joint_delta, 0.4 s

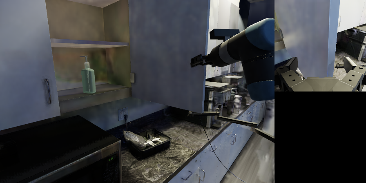R joints -221 -133 104 -131 -116 9, 245 -175 689, 36 -88 -31, -93 -37 0, 85. Camera 351 542 729, 23 -95 -22, -97 -24 0

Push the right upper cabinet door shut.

R473535496466524490500
